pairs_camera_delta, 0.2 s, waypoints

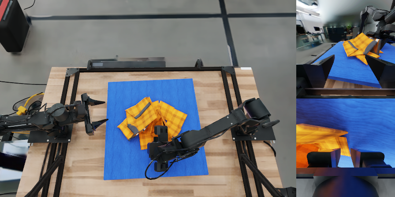R 13 219 904, -61 15 78, 0 98 -19, 20. L -199 58 917, 96 -18 19, 24 90 -35, 80. Camera 1019, -1 -44 -90

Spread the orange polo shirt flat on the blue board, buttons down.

R: position x=+0 y=+1 z=+2 grip=-20 | L: position x=+0 y=+0 z=+0
